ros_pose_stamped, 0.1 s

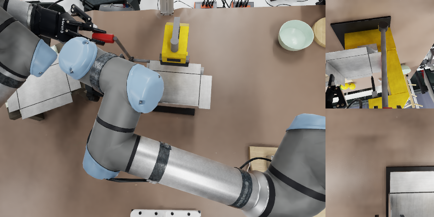R 494 52 206, -1 -28 -96, 99 -12 3, 32. L 656 172 319, -3 -88 -48, 98 -12 17, 28. Camera 318 -35 833, 23 5 -97, 0 -100 -5
right_pose: {position: {x: 0.4942, y: 0.0523, z: 0.2062}, orientation: {x: 0.743, y: 0.654, z: -0.096, w: 0.103}}
right_gripper: {position: 0.0317}
left_pose: {position: {x: 0.6562, y: 0.1719, z: 0.3185}, orientation: {x: 0.671, y: 0.537, z: -0.331, w: 0.389}}
left_gripper: {position: 0.0284}

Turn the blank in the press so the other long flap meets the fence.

right_pose: {position: {x: 0.4579, y: 0.0011, z: 0.2252}, orientation: {x: 0.747, y: 0.664, z: -0.020, w: 0.020}}
right_gripper: {position: 0.0321}
left_pose: {position: {x: 0.6562, y: 0.1719, z: 0.3185}, orientation: {x: 0.670, y: 0.538, z: -0.332, w: 0.389}}
left_gripper: {position: 0.0285}
